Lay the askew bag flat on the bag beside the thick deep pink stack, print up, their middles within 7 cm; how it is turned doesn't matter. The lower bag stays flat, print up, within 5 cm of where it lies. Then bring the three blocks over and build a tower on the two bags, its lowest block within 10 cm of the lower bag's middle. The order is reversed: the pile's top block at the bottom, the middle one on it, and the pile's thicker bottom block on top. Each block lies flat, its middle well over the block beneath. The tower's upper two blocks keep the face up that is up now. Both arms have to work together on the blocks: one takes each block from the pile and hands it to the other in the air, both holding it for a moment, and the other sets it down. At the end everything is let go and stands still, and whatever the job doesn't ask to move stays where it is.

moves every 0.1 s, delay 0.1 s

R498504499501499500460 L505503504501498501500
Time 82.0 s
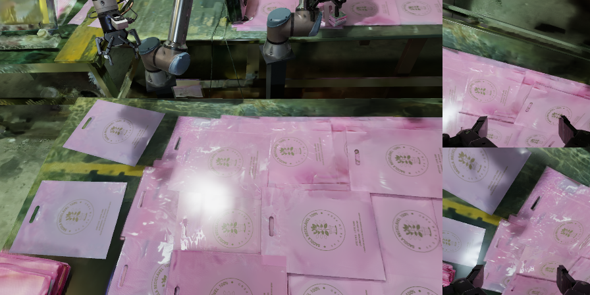C555 R391682472511587451598499521088 L578684510508588453599500516088

R495508497501497501460 L510505509502496503500
R488519493503493502460 L525513522504489507500
R482530490504490504490 L538521533506483511500
R472545485506485506460 L553530548509475515500
R465558481508481507471 L565537560510470518500
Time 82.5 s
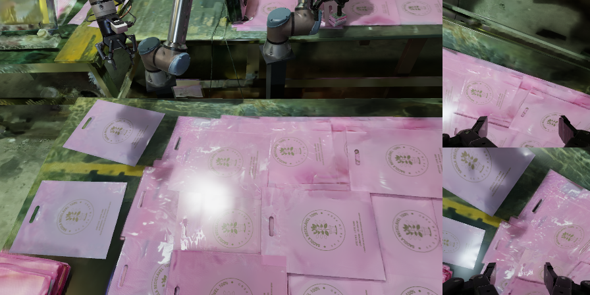C555 R389685471512588454597500526054 L583686514507590456597504524088

R458568477509477509484 L571541569512466521500
R455575475510475509485 L575544576512464523500
R452579474511474510495 L575544580513462524500
R451581474511473510500 L575545583513461524500
R451582474512473510500 L574544585513461524500
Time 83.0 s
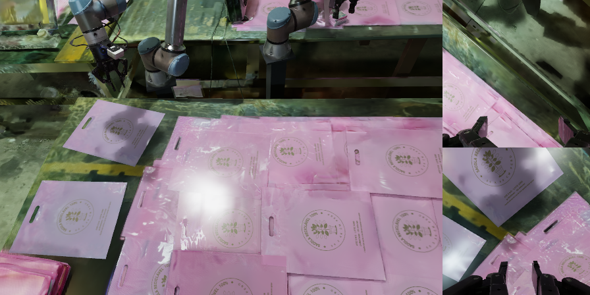C555 R379703465514592464589505545032 L602697532501595468583517553088

R450582474512472510500 L573542586513461524500
R450582474512472510500 L571542588512463523500
R450582473511472511500 L569542590511465522500
R450583473511472511500 L567542592511466521500
R451583473511472511500 L566542593511467521500
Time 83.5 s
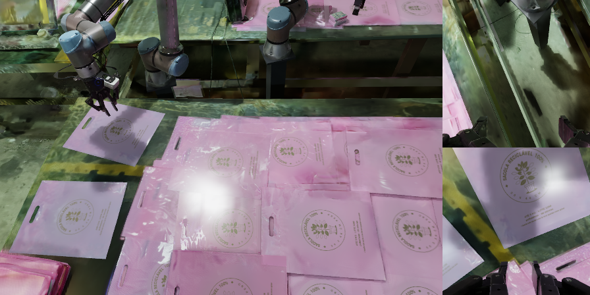C555 R362729456511597481570506571032 L627712559487597481547523585088

R452583474512472510500 L564541595511467520500
R452583474512472510500 L562541596511468520500
R458579477511474509500 L560541598511468520500
R464575480509477509500 L558541599510468520500
R473569485507483506500 L557540600510468520500
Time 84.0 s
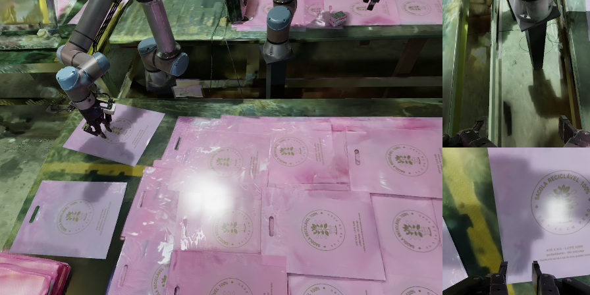C555 R348754449504600495546502589032 L647724587472595485511518598088

R480564488504489504500 L555540601510468519500
R486560492502494502500 L551537595510471518500
R491558495501497501500 L546534589510473517500
R495548498 L536528572508478514500
R496539499 L528522556506483511500
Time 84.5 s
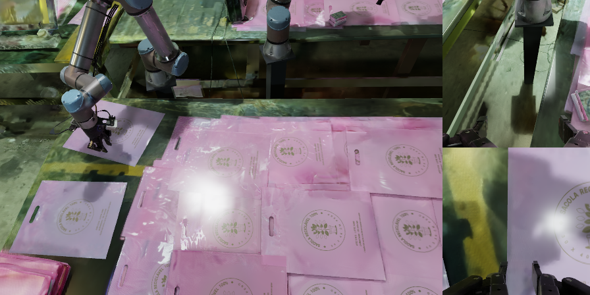C555 R342773445501600500535500594032 L663735615459590485477506597088

R498526500 L518514536504489507500
R498516500 L511509522502494504500
R499509501 L506505512501497502500
R499505501 L503502506
R499503501 L501501503
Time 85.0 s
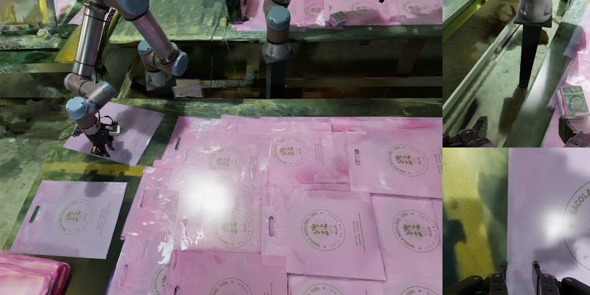C555 R341781445500600500535500594032 L669739626454587483466500594088

R499502500
hold
hold
hold
hold
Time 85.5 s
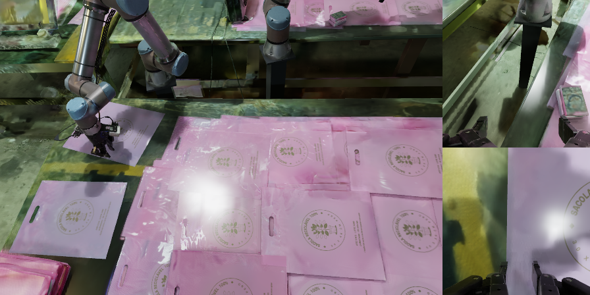C555 R341781445500600500535500594032 L669739627454587483465500594088

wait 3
R500500498
R499500497
R499501497
R499501497
R500501498
R500501497
R500501497
